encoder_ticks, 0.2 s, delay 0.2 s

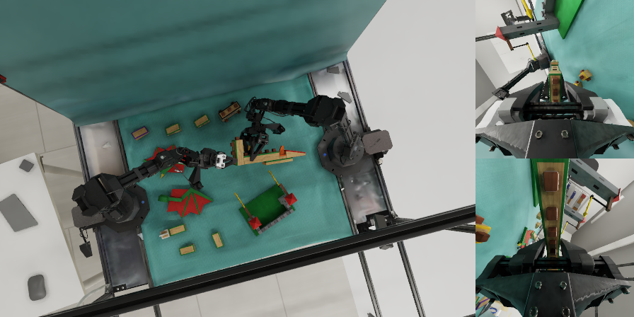R joints -38 27 20 73 92 103, 56 -76 143, -90 39 -17, -33 -37 87, 31. L joints 21 3 34 85 -34 37, 61 -3 179, -25 -85 -46, 32 37 -87, 49. Camera -94 22 1495, 12 -4 -99, -24 -97 1
1610,2357,2277,2875,3100,3217,31,2285,2076,2437,3012,1666,2474,49

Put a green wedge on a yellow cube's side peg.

1621,2332,2282,2810,3055,3256,0,2266,1964,2476,2840,1922,2369,49
